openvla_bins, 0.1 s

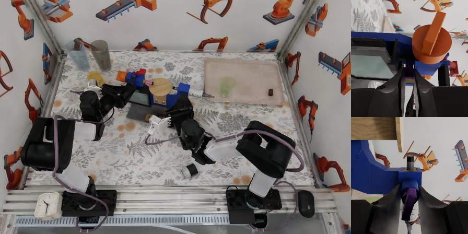R 24 -72 907, -32 -83 46, 2 -49 -87, 24. L -173 -114 954, 49 -71 50, 4 -56 -83, 11. Camera 954, 2 -49 -87

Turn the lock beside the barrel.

128 128 128 128 128 128 0 129 131 131 125 128 130 0
